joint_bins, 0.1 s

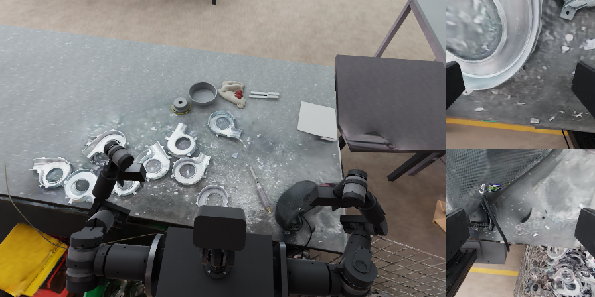R joints 158 -59 56 114 87 -136 -110, 293 -408 166, 1 2 -100, 2 -100 -2, 86. L joints -120 -77 111 -115 -32 137 -40, 368 421 71, -3 1 -100, 6 -100 -1, 86. Camera -99 -6 1216, 52 2 -86, 7 -100 2

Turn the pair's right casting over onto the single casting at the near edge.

128 128 128 128 128 128 128 255 127 126 128 131 129 127 124 255
